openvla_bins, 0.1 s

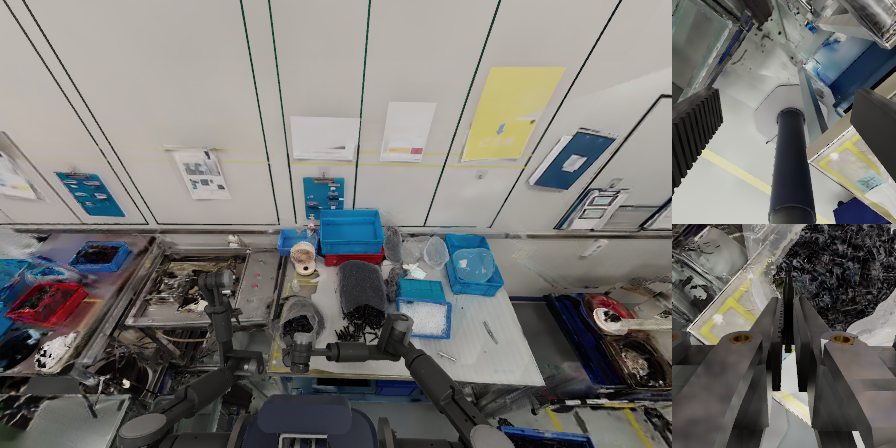R -182 487 1114, -23 21 95, 81 -50 31, 6. L -455 450 1175, 1 75 67, 78 -42 46, 74. Camera 1315, 1 -70 -71

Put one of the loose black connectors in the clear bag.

122 125 151 130 127 127 0 128 128 128 128 128 128 252
